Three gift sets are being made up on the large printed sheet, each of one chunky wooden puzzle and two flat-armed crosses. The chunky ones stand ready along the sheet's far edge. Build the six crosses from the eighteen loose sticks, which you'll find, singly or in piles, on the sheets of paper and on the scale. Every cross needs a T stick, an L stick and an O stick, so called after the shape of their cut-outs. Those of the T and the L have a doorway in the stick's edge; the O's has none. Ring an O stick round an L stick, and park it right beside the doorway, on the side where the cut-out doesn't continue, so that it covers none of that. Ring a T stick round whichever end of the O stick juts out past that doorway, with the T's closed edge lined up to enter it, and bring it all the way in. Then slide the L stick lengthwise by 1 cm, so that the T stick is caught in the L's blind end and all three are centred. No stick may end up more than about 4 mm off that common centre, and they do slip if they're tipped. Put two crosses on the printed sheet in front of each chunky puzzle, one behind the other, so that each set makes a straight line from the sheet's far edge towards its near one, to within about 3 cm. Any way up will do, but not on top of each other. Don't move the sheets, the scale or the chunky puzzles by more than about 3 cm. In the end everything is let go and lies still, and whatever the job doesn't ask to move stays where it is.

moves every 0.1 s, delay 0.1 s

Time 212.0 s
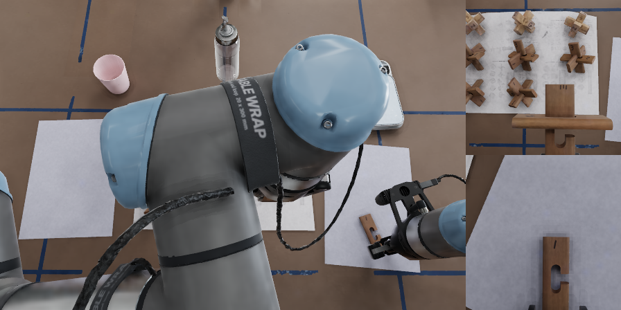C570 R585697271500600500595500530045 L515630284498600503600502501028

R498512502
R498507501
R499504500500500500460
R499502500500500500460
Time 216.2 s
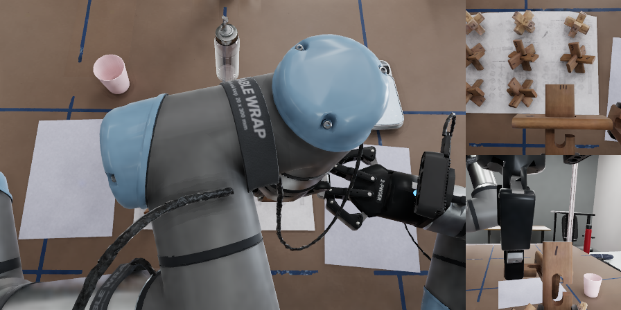C570 R530635293406517530529496595028 L515630284498600503600502501028

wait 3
R499500500
hold
R497500499498499500490
R496501499
R495502498497499500490
R496502499
R497503501
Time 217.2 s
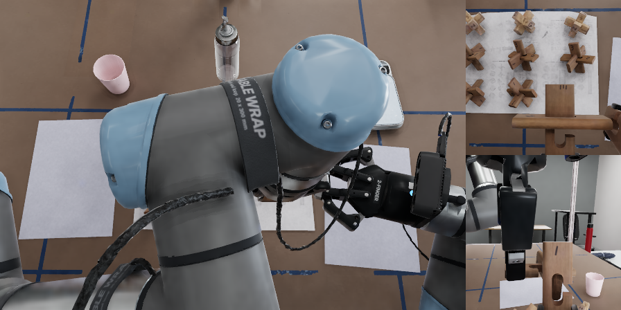C570 R529635293406517529529497596028 L515630284498600503600502501028

R498503502
R499504503
R500503503
R500503503499499501490
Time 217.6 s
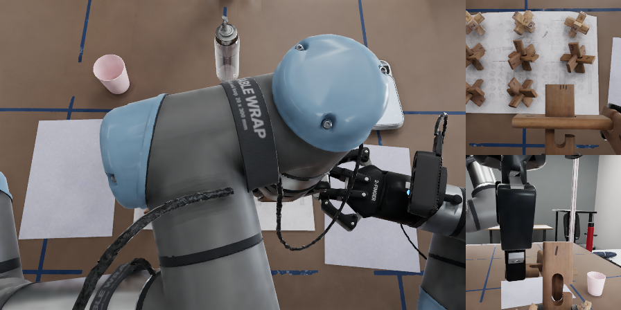C570 R528636293406518529529498596028 L515630284498600503600502501028

R500502503499498502490
R499502503499495503490
R498502503498493504490
R498501503498491505490
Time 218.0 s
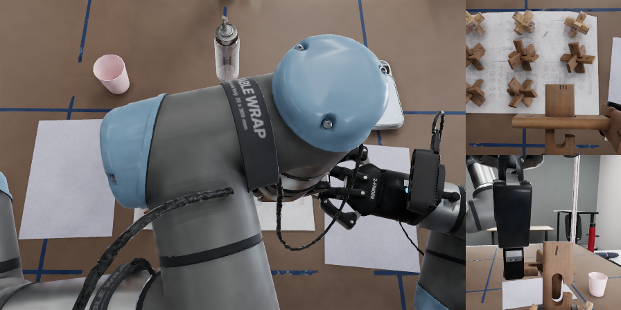C570 R528636294405516527527499596028 L515630284498600503600502501028

R497501502498490506490
R497501502499490506490
R497501502499491506490
R498501502499492505490
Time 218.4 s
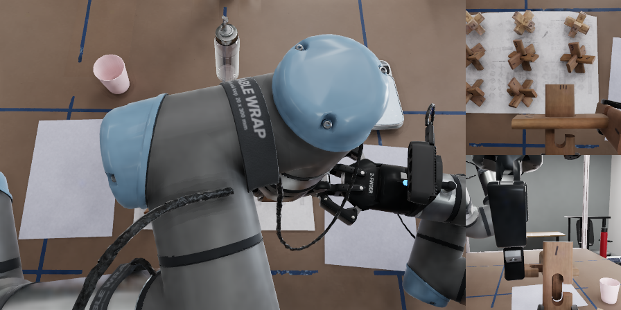C570 R527636294403512519519502598028 L515630284498600503600502501028

R498500502499494504490
R499500502500496503490
R500500501500497502490
hold
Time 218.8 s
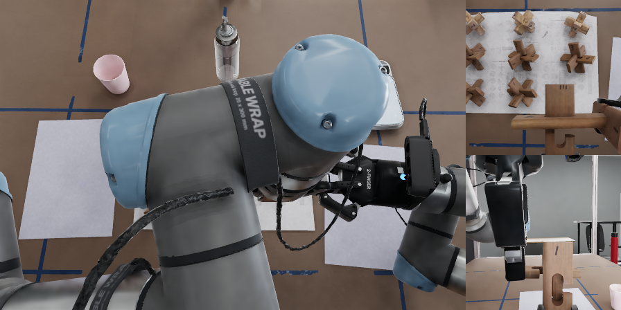C570 R526636294401509513514503599028 L515630284498600503600502501028

hold
hold
hold
hold
